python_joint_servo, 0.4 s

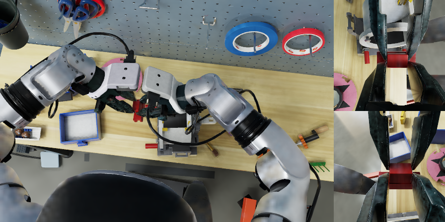R joints -64 -32 53 9 39 37 47, 253 56 185, -16 81 -57, 97 3 -23, 24. L joints -60 57 -50 2 -34 39 -66, 254 77 192, -17 -61 -78, -97 -4 24, 23. Camera 105 -19 811, 23 3 -97, 14 -99 0
right.servo_j([-1.122, -0.564, 0.922, 0.151, 0.689, 0.653, 0.829])
right.gripper.move(0.024)
left.servo_j([-1.046, 0.999, -0.864, 0.036, -0.585, 0.674, -1.156])
left.gripper.move(0.023)

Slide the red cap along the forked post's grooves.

right.gripper.move(0.000)
left.servo_j([-1.046, 0.999, -0.864, 0.037, -0.585, 0.674, -1.155])
left.gripper.move(0.036)
